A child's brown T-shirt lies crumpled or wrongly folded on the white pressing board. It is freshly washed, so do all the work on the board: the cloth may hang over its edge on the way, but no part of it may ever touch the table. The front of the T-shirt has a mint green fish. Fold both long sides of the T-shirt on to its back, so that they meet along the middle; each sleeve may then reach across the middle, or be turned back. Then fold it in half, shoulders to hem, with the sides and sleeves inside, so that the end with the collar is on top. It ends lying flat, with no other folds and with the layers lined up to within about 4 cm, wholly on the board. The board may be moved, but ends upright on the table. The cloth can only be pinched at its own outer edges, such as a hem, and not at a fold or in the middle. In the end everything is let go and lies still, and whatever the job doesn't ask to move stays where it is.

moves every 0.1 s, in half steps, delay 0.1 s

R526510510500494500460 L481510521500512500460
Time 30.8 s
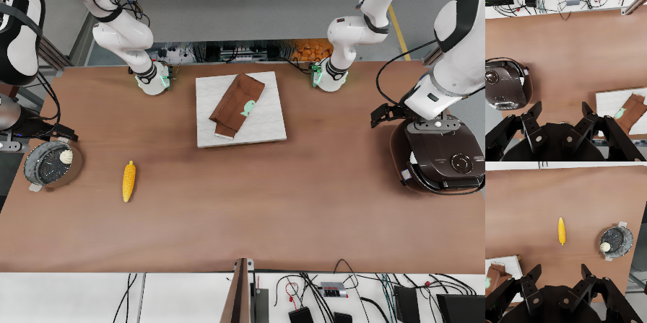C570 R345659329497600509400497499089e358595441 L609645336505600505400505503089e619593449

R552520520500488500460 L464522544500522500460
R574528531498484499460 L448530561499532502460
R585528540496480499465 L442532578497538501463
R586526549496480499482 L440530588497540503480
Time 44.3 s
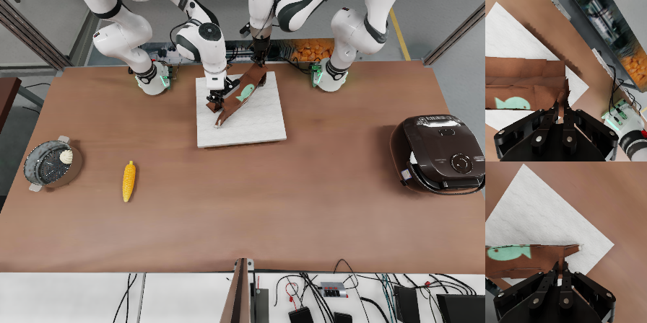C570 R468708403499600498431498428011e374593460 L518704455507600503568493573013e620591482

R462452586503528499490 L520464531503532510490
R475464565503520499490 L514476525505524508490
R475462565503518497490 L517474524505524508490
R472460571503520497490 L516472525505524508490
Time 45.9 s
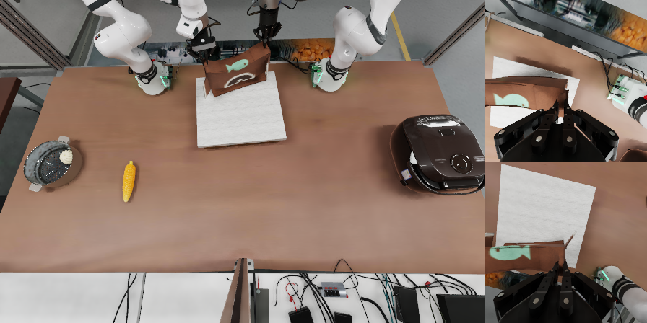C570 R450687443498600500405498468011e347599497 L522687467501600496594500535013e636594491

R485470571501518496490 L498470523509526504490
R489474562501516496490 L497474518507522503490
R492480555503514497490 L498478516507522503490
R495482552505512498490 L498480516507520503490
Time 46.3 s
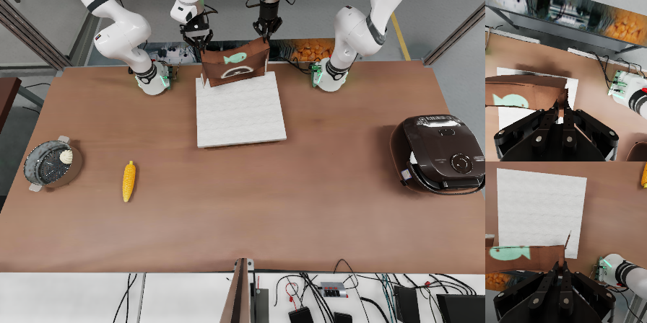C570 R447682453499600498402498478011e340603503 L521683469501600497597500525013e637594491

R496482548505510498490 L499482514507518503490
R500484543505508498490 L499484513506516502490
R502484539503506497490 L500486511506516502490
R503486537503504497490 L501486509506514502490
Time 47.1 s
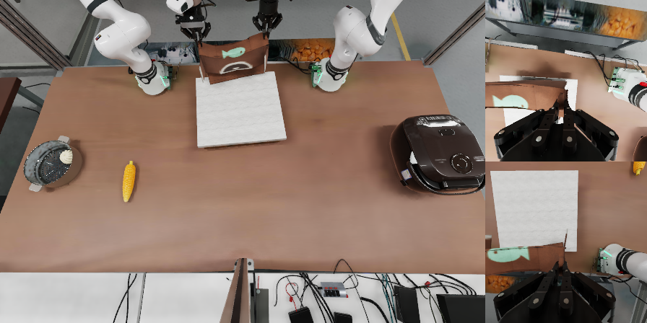C570 R444680460498600498401498487011e336607507 L521680471501600498599500516013e638594490

R507488526 L500492504505510504490
R508490523 L501494503506508502490
R507490520 L501494503506508502490
R508490518 L501494503506508502490
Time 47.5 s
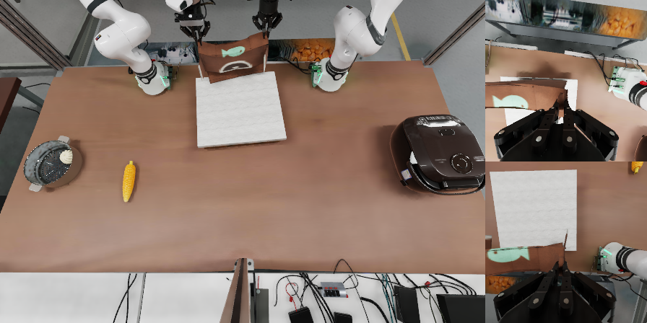C570 R444679462499600498401498489011e335607508 L521679471501600498599500515013e638594490

R508490514 L502494505506506502490
R507490509 L502496507
R505492504 L502498507
R504496500 L502500507
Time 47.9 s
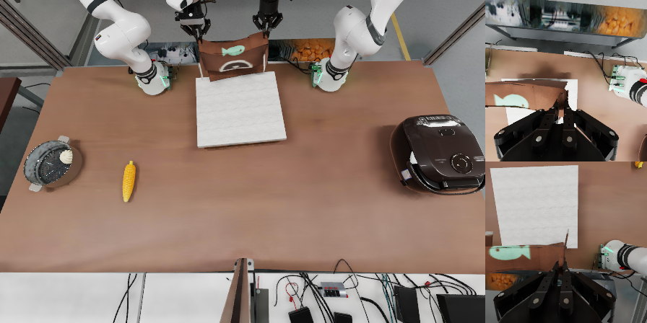C570 R445679464499600500401499489011e335608508 L521678471500600499599500512013e638594489

R501498496 L500502504
R500500494
R500500494
R501500496
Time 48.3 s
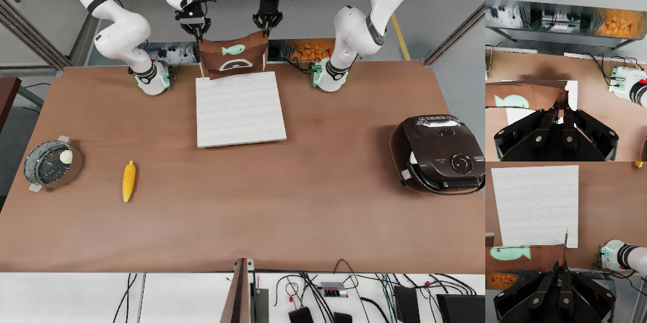C570 R445678464500600500401500489011e335608509 L521678472499600500599500511013e639594489

L501504498
L501504498
L501504498
hold
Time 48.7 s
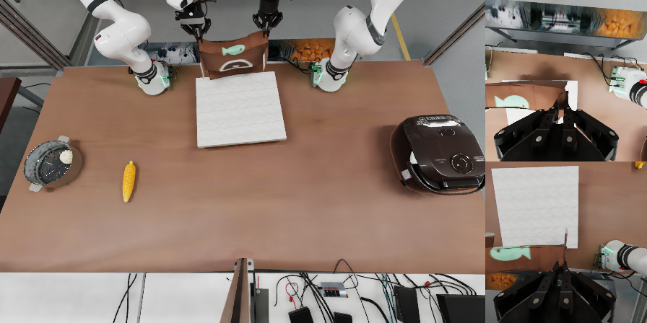C570 R445678464499600500401499488011e335608509 L521678472500600501599500511013e639594489

hold
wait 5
R493504529 L492502527
R486508559 L485506556
R481508570 L481508572
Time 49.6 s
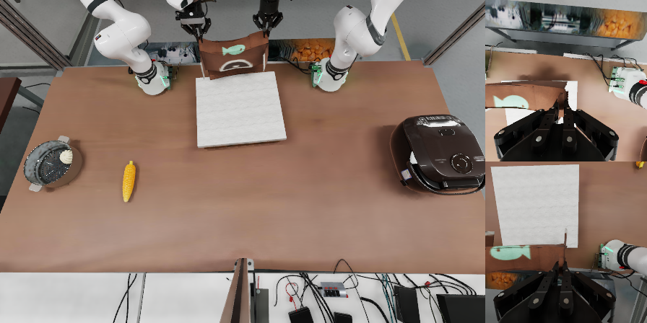C570 R445679465499600501401499488011e335608509 L521679473500600501599500511013e639594490

R483526549 L482526553
R485546522494504498490 L483544528
R489550472496506499490 L488546480
R498550435497508497490 L493546446
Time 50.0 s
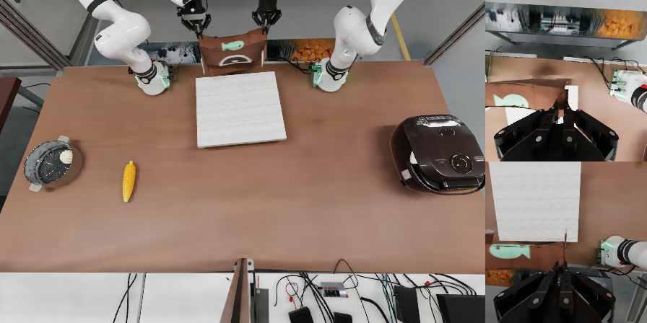C570 R444681473498600501401498485011e333610511 L520682479499600500600501510013e639594491

R503540415498506495490 L496538428
R506534402 L496532411
R509532394 L497530404
R509532394 L497530402
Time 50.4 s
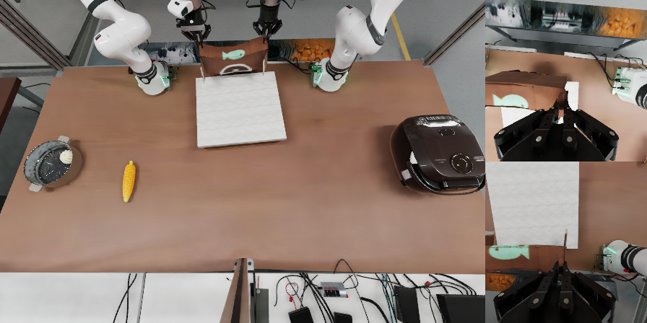C570 R444686463500600500401500488011e336610511 L521686470498600502599501513013e638594490

R511538395 L498536400494502498490
R510542397 L498540400494504498490
R511546401 L499544403495504496490
R510550403 L499548403495504496490
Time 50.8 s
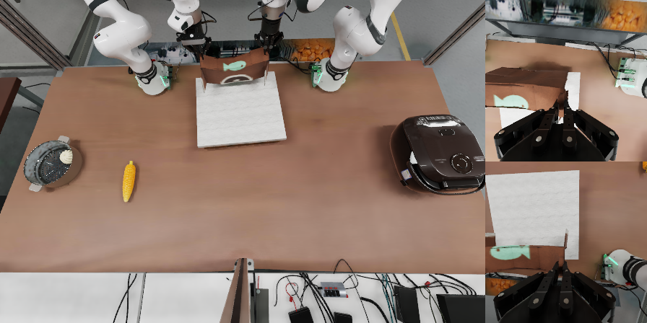C570 R446689448501600500401501489011e343606509 L523690457497600502599502513013e636593488

R510552403 L497550402495504496490
R508554407 L497552404495504496490
R509552405 L499550403498504495490
R510550403 L500548401498504495490
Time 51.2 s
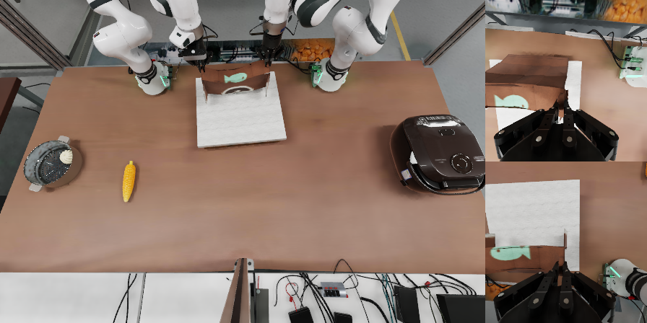C570 R447695435501600500401501489011e351601502 L524696444497600501599503513013e632592485

R511548406 L500546401498504495490
R514544404 L499546399495504496490
R518544404 L499546399495504496490
R519542407 L497544402496504494490
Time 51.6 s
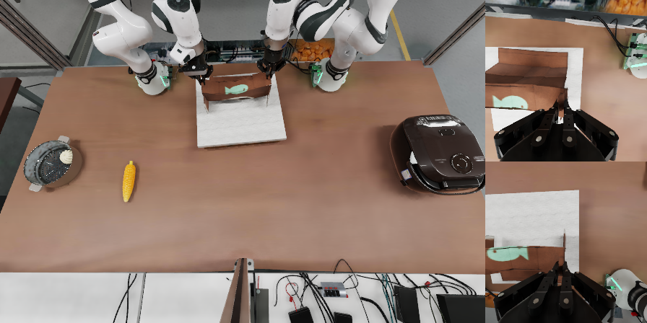C570 R447701422501600500401501490011e358597494 L526701430497600501599503513013e628591481

R520552409 L498554405498504495490
R521562414 L495560408498504495490
R520566420 L492564411498504495490
R519574428 L490570417498504495490
